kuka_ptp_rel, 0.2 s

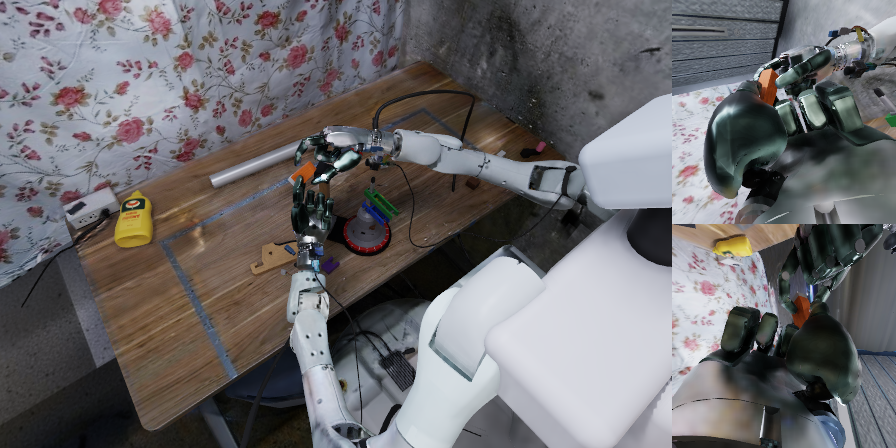R joints -36 -27 -38 -103 -17 19 7, 480 166 345, -17 96 -23, -75 -27 -61, 42, tips 40 -131 245, 41 -184 245, 37 -138 147, 59 -137 142, 72 -143 123. L joints 75 44 10 -109 -113 12 -28, 484 178 336, 27 -26 92, 59 -71 -38, 18, tips -30 157 229, -30 186 228, -9 153 138, 12 156 132, 27 165 118. Camera -57 482 1002, 47 -35 -81, -59 -80 0

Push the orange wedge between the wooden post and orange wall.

R: PTP_REL {A1 -0.25, A2 -2.33, A3 1.74, A4 -0.47, A5 2.33, A6 1.48, A7 0.80}
R: GRIP(44.0)
L: GRIP(0.0)
